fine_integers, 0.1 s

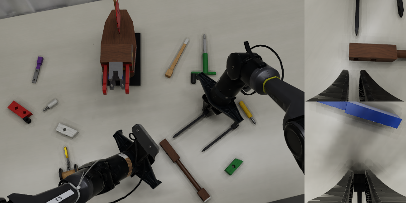R 339 -177 18, -12 22 -97, -88 -48 0, 13. L 244 -2 34, 32 -54 -78, -87 -50 -1, 13. Camera 76 18 904, 33 -4 -94, -13 -99 0
33910,-17705,1805,-25719,15290,3380,1340,24378,-247,3352,23216,-13504,8343,1305

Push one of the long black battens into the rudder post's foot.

33912,-17704,1811,-25710,15292,3372,0,24159,-536,3518,22997,-13514,8338,1254
